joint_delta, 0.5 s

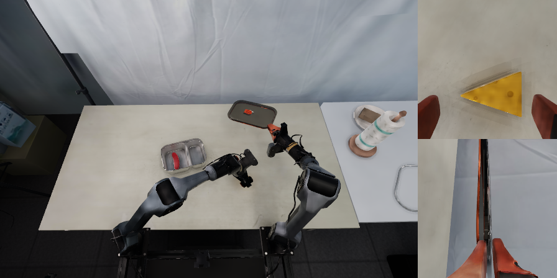R joints -23 110 -50 -63 -60 -56, 460 -307 180, 87 46 -18, 17 7 98, 6. L joints -60 131 -109 -2 49 3, 282 -176 67, 19 -34 -92, -88 -48 0, 87. Camera -89 -26 1020, 50 0 -86, -1 -100 -1

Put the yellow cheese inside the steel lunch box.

R500500500500500500494 L489553489511470478501
